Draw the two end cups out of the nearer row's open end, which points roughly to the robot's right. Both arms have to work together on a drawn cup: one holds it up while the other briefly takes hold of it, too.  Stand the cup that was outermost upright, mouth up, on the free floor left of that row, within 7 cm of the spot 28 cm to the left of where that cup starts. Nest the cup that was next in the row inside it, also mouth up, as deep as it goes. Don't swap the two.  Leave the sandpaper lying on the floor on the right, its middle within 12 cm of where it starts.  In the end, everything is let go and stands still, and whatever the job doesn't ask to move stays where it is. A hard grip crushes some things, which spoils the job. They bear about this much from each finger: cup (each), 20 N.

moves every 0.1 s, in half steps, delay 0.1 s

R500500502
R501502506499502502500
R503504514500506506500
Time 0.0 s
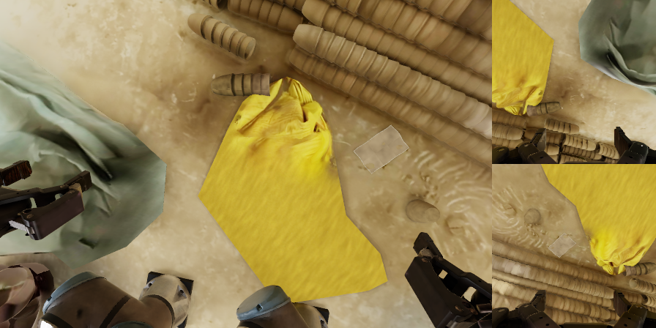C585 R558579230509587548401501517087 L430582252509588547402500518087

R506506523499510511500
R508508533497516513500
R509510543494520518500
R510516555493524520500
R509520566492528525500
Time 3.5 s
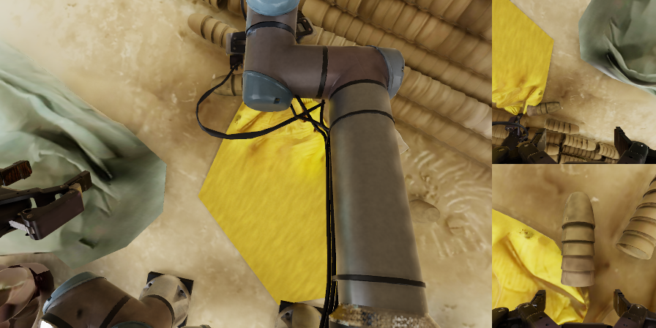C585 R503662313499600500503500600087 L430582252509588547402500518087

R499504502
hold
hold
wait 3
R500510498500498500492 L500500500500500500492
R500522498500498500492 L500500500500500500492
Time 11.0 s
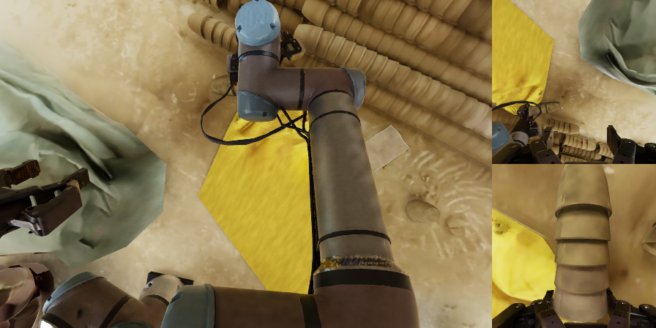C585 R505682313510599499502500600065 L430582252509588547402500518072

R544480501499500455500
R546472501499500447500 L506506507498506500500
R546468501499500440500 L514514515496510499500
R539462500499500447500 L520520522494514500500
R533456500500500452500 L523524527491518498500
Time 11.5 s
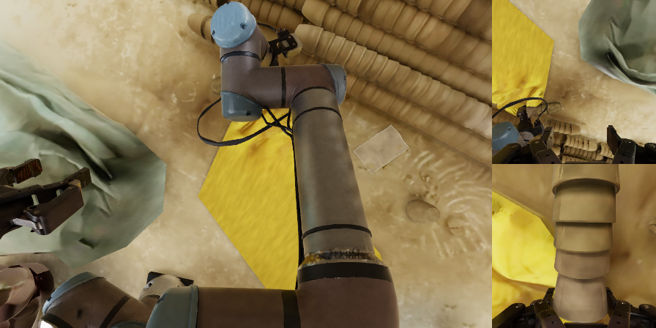C585 R511679313535594499502501600065 L431583253510589546402500521072

R525452502501500463500 L526524530491520498500
R521450501501502471500 L526526530489520499500
R517448502500500477500 L527526532489520499500
R513448501501498479500 L527526532489520499500
R509446502503488479500 L527526532489520499500
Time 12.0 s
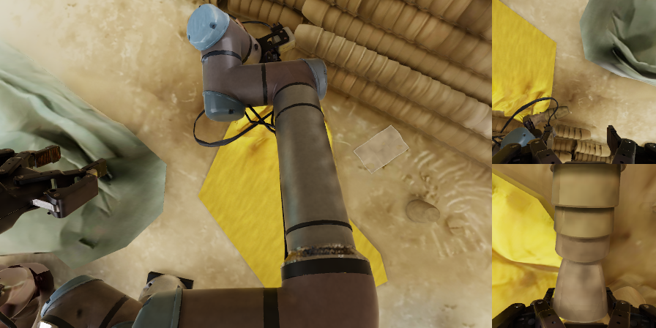C585 R515673313551586498502501600065 L434587257515591539405502530072

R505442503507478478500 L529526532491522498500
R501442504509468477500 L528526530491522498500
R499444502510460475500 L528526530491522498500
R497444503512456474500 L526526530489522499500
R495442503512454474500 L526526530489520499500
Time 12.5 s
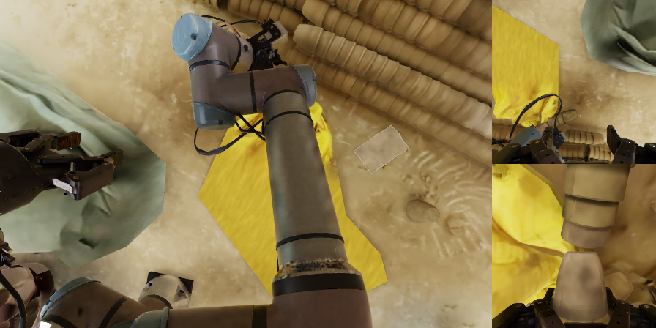C585 R515666313559580508490498599065 L438591261519592533408505540072

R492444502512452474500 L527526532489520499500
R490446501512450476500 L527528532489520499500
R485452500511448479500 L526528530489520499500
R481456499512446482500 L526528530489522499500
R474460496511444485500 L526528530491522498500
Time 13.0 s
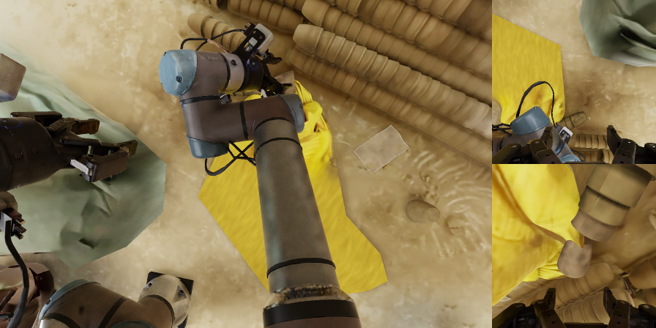C585 R513658314564571531461495592065 L443595266523594525414508550072

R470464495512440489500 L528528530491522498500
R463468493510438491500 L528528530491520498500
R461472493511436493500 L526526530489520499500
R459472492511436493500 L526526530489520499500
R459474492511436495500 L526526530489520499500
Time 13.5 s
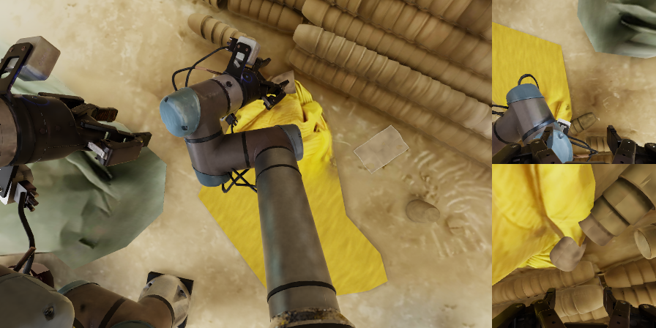C585 R508654313554566553434493575065 L447600270527595518420511559072

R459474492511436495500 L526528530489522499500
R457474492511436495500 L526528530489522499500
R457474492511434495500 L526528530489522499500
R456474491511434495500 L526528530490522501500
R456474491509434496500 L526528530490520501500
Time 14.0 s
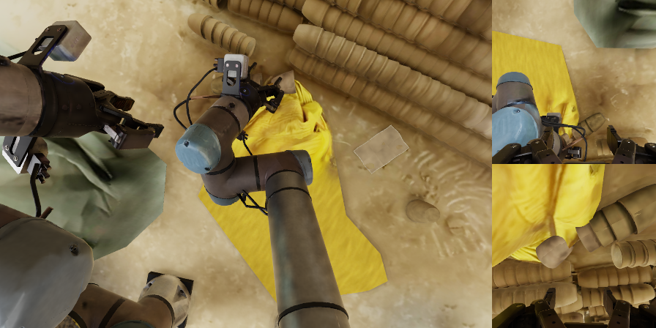C585 R501651312534561571413492548065 L451604275529595509427515566072

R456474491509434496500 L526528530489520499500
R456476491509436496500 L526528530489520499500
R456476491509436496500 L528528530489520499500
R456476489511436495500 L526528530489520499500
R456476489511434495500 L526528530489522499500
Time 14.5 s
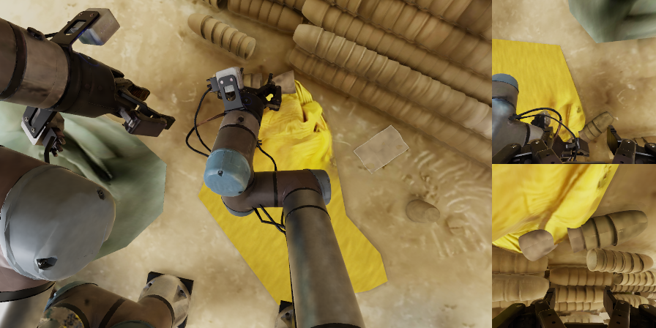C585 R494649310509558581402493516065 L455608279530596501434519573072

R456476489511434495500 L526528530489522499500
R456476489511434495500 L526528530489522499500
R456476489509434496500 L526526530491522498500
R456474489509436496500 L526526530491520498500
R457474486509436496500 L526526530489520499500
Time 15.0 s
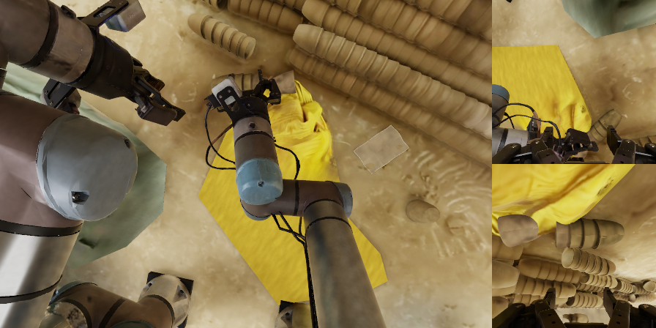C585 R487646309481554582402495481065 L459612284530595493443524579072

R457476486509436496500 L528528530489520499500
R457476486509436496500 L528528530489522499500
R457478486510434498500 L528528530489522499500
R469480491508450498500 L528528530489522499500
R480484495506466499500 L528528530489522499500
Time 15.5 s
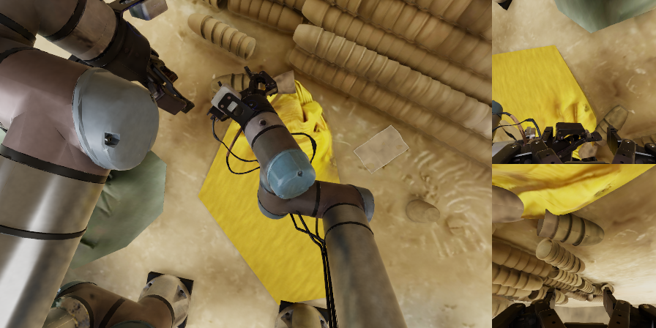C585 R480643307456551574414499449065 L463616288529594485452529583072

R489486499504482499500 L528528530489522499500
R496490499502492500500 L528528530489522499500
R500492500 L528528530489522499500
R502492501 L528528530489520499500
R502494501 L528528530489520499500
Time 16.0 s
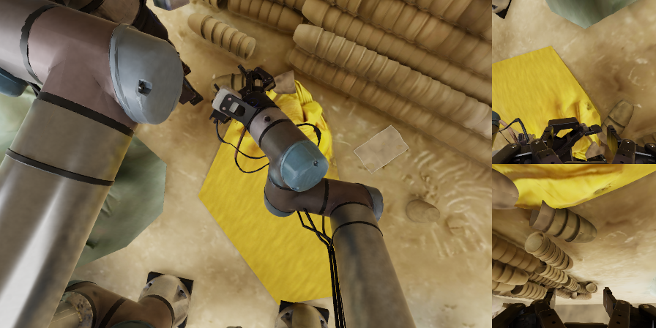C585 R479642306450551571418500442065 L467620293528593476462533586072

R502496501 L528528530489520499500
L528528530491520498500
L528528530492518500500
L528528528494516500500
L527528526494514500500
